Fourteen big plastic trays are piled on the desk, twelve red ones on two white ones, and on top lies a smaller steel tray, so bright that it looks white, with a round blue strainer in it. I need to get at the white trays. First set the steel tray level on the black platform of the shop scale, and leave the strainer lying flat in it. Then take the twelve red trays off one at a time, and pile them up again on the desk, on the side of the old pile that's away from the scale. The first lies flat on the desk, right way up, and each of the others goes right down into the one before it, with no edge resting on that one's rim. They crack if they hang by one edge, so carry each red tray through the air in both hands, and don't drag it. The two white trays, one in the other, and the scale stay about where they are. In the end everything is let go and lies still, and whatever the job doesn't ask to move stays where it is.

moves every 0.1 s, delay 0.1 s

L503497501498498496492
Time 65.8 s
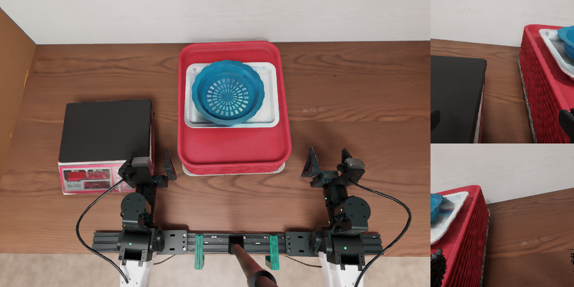C572 R572683301502509600599515497090 L447687307501516599600492500090

L507494502496496492492
L510486503495492485482
L508471505497488480486
L506463506498483477480
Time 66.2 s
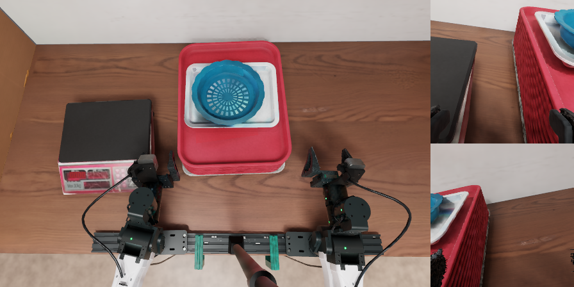C572 R572683301502509600599515497090 L452691308503527596599486500072

L505464506497481475485
L505466506496481474479
L505464507497480473485
L509465508498481472483
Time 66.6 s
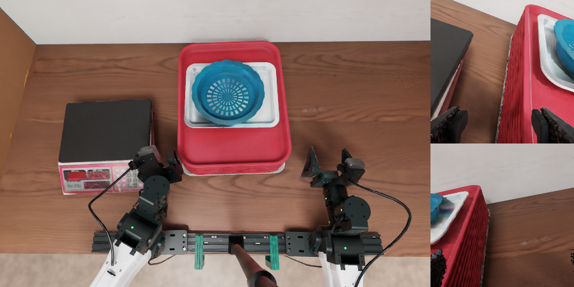C572 R572683301502509600599515497090 L456686309498538592594468515045

L512467508499482471489
L515471509498482471492
L518474510498482471500
L521477510498483472500
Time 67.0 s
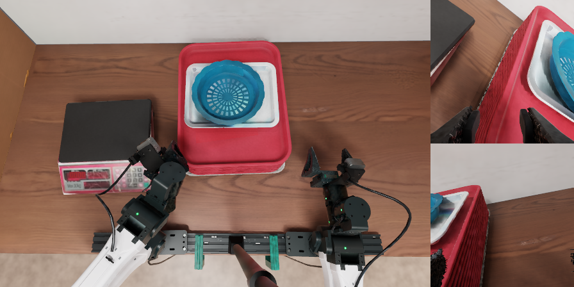C572 R572683301502509600599515497090 L461682310494549587581451533029

L522480510498484472500
L522480510498484472500
L524481510498485473500
L526481510498486472500
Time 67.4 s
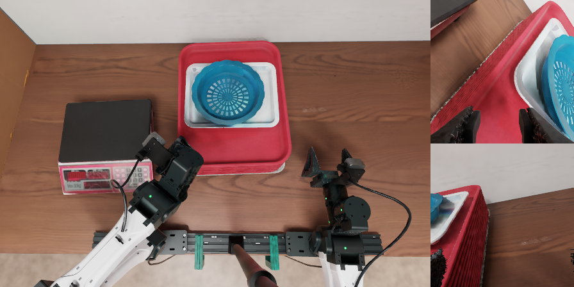C572 R572683301502509600599515497090 L467682313493558581563440549029

L528484510497487472500
L528490512495488472500
L528494514495488471500
L523502517494489472500
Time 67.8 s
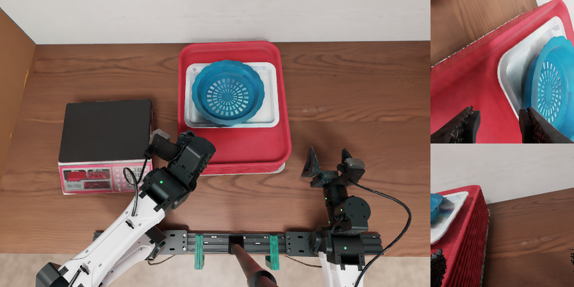C572 R572683301502509600599515497090 L474682315497565576540431560029

L519506519495489474500
L514503519496491479500
L511502517497493482500
L509498517499495485500
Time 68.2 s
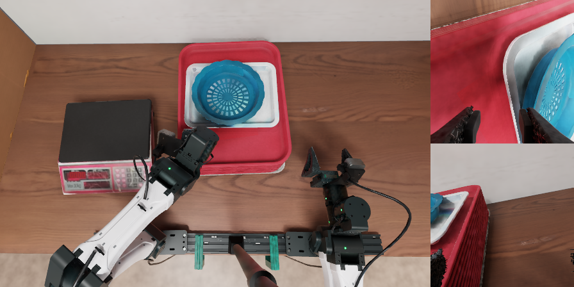C572 R572683301502509600599515497090 L478688319503571570519431570029

L508497516500496487500
L507498513500497490500
L505498511500497491500
L504498511500497492500
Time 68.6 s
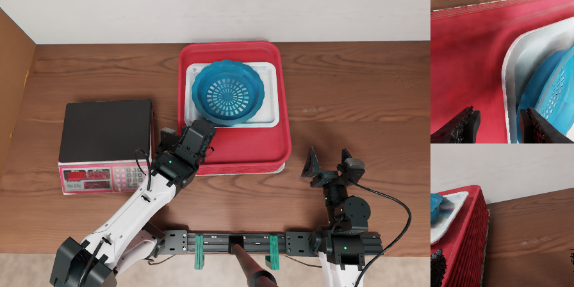C572 R572683301502509600599515497090 L480691322507572569509431572029

L503499510500497493500
L503501510499497494500
L503500509500498494500
L502498508500498495500
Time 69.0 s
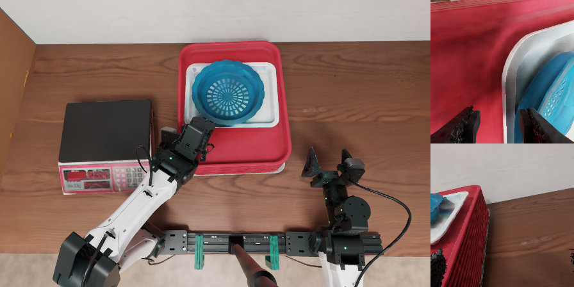C572 R572683301502509600599515497090 L480693324510573567504432573029

L502495506501499496500
L501496505
L501495505
L500495505
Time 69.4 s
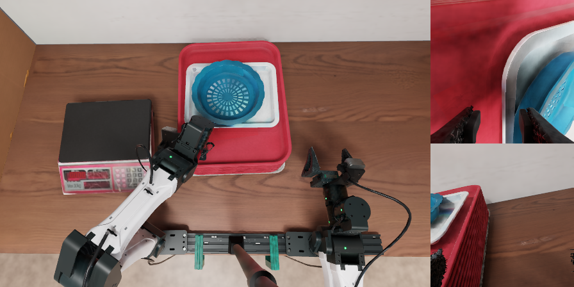C572 R572683301502509600599515497090 L481693325511573567503432574029

L500496504
L501495503
L501496503
L501496502
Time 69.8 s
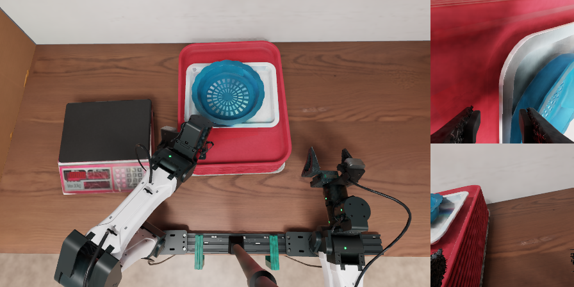C572 R572683301502509600599515497090 L481693325511573567501432573029

L501496502
L501496502
L501496502
L501497502
L500498501
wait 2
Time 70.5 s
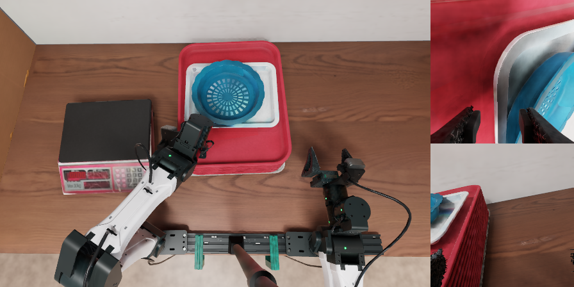C572 R572683301502509600599515497090 L481692326512572568501432573029

hold
L501506505
L502511509500499501500
L502516509
L501514504
L499510504
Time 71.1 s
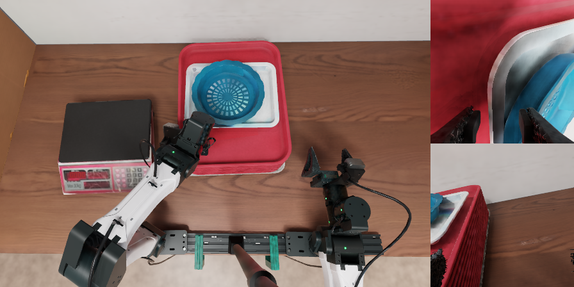C572 R572683301502509600599515497090 L482694329512572568500431572029

L498509505
L498510505
L499509505
L500508505
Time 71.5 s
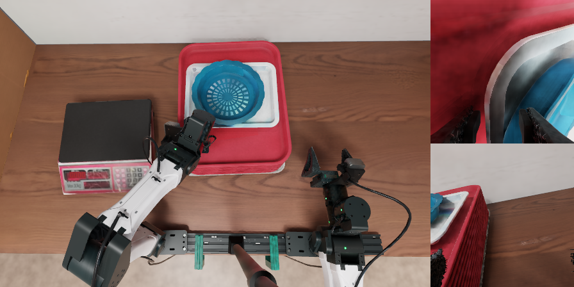C572 R572683301502509600599515497090 L482697331511572569499431573029

L500508506
L500508503
L499508500498502502500
L499508497498502502500
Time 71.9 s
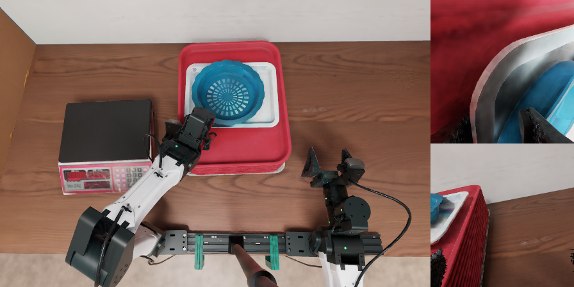C572 R572683301502509600599515497090 L482697334511571570498430572029

L499508497498502502500
L499508497498502503500
L499508497498502503500
L499508497498502502500
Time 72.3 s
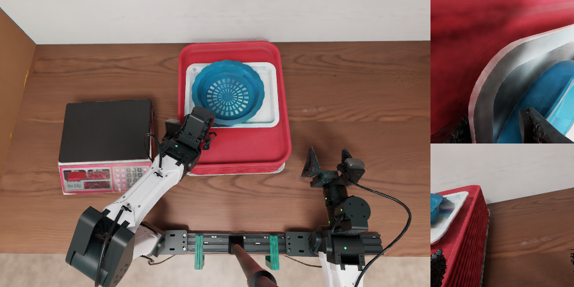C572 R572683301502509600599515497090 L482697334511571570498430572029

L499508497
L499508496
L499508496
L498507496
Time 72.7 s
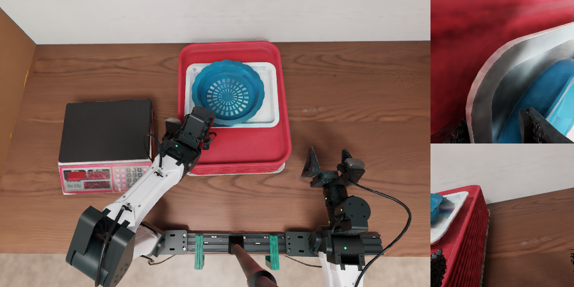C572 R572683301502509600599515497090 L483697334511571570500430571029

L499504498498500501471
L500500500498500501471
L503480508504499498492
L505465514509498496493
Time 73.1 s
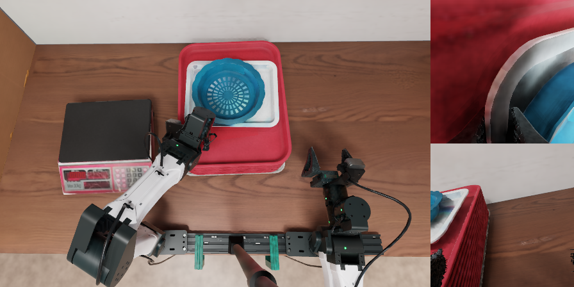C572 R572683301502509600599515497090 L483699333511573568501432573007

L504458511507498497493
L502450507505498498493
L502444506505499498493
L502441505506499498493
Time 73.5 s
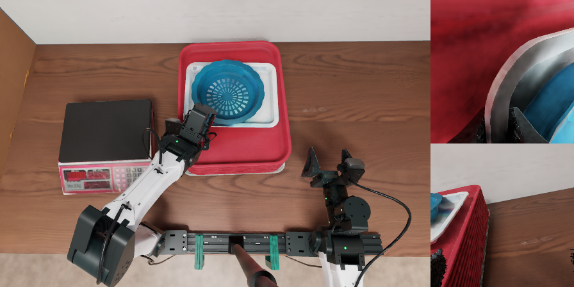C572 R572683301502509600599515497090 L482696332509577563503436577007

L503447507508499496493
L504453510510499495493
L505457511512499494493
L505458511512499494493
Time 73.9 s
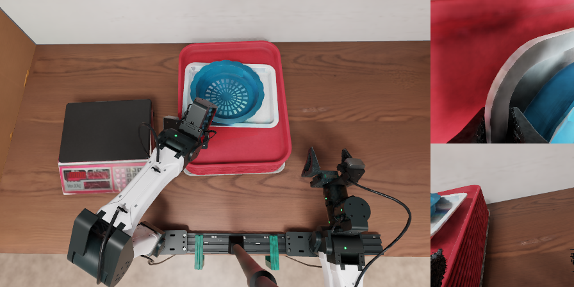C572 R572683301502509600599515497090 L481693331507580560505440580007

L505458511512499494493
L505458511512499494493
L504461510511498494493
L503469507509498495493
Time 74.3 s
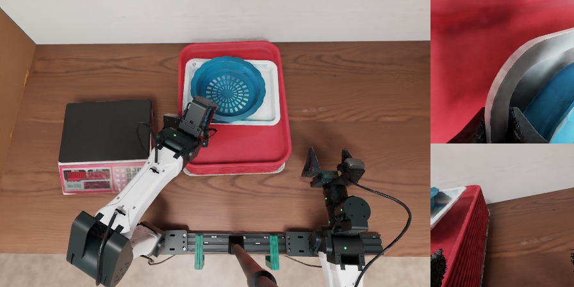C572 R572683301502509600599515497090 L482688332509577563504436577007

L501484504505498498493
L500497502
L499502501
L500502501
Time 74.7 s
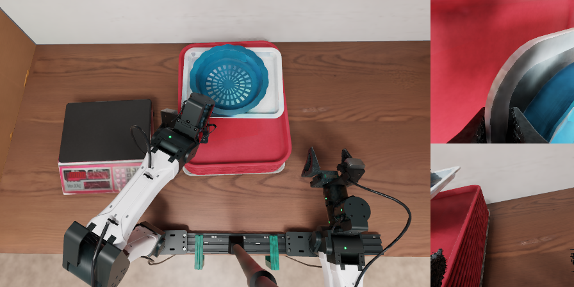C572 R572683301502509600599515497090 L483682333511573568502432573007

L500502501
L500502501
L501502501
L501502501
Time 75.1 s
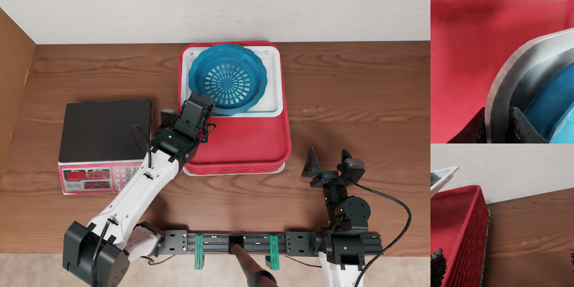C572 R572683301502509600599515497090 L482682334510573568500432573007

L501502501
L500503501
L501503501
L501502500
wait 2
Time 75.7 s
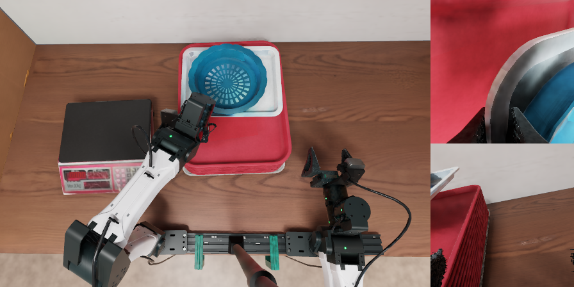C572 R572683301502509600599515497090 L482682334510573568500432573007

hold
L485500496
L471501492
L460501488
L465503485
L468507482498504500493
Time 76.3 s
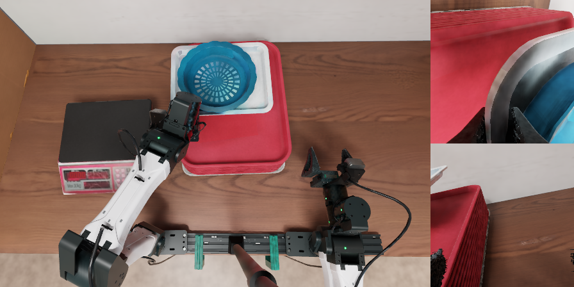C572 R572683301502509600599515497090 L473680334507571570497430572007

L468512480497506500493
L464514478496506500493
L462513478497506500493
L464512478497507500493
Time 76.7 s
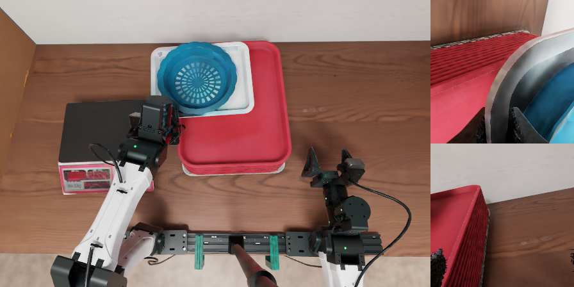C572 R572683301502509600599515497090 L459679332505571571495430571007

L467514477496508500493
L470514477496509499493
L471515477496509498493
L473514478497509498493
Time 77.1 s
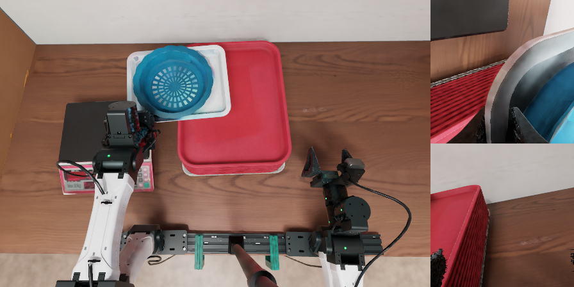C572 R572683301502509600599515497090 L443679328502571570494430571007

L475514479498510497493
L476513479498511497493
L479513479498511496493
L480512481498512496493
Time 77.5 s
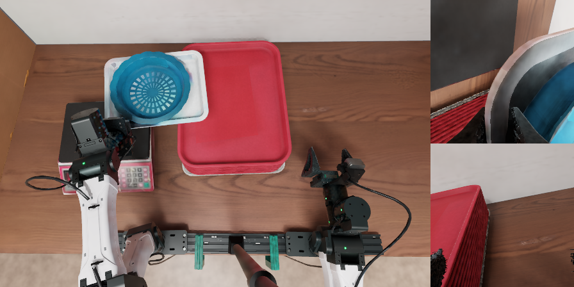C572 R572683301502509600599515497090 L428680324500572569493431572007

L480510484499512496493
L480508488500512495493
L479502491503511496493
L478496493505511496493
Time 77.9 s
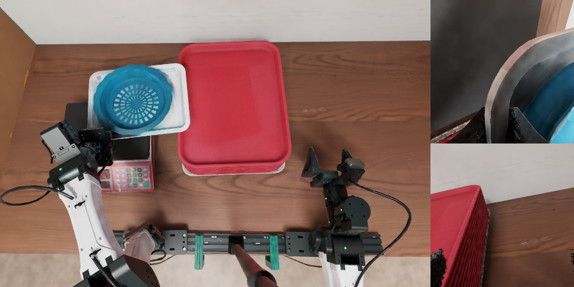C572 R572683301502509600599515497090 L414684318500576565493435575007

L479496493505511495493
L479497494505512495493
L478498494505511495493
L479497495506511495493
